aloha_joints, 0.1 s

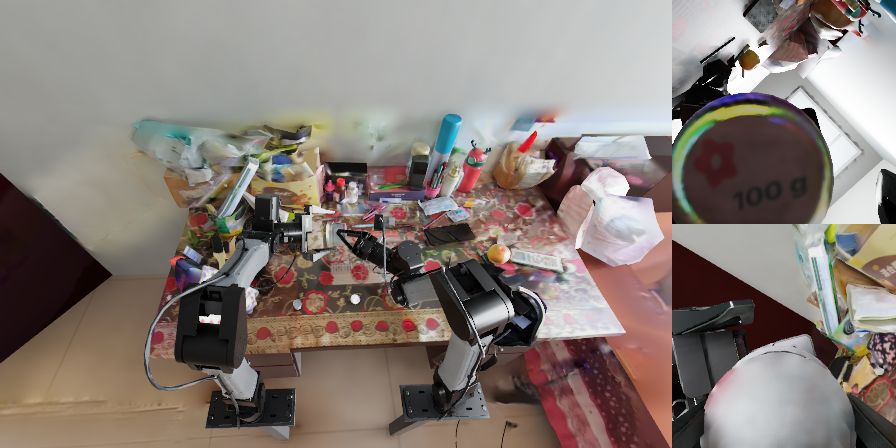R joints 19 104 37 78 -39 68, 375 5 209, 51 85 15, 49 -14 -86, 62. L joints -7 94 64 -7 63 -101, 377 43 222, 25 -93 -27, 73 0 68, 98. Camera -125 56 887, 62 -4 -78, -3 -100 2
[-0.119, 1.634, 1.111, -0.120, 1.105, -1.763, 1.00, 0.339, 1.820, 0.643, 1.369, -0.688, 1.178, 0.63]

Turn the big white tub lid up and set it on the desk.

[-0.119, 1.654, 1.081, -0.103, 1.091, -1.787, 1.00, 0.339, 1.820, 0.643, 1.369, -0.688, 1.178, 0.53]
